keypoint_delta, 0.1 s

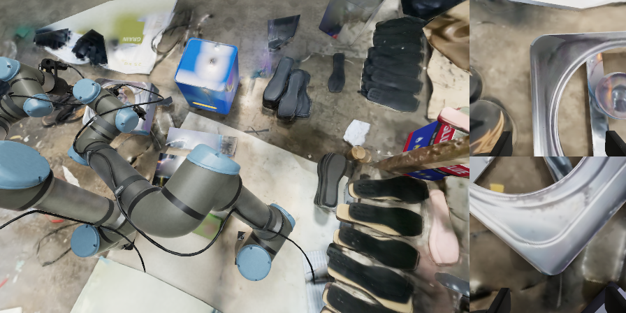R -495 834 353, -5 100 8, 82 0 57, 87. L -761 824 508, 4 96 29, 99 1 -16, 87. Camera 980, -5 97 23, 100 5 0

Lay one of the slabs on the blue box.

R510493494497501502510499499 L510494488505501494498501501
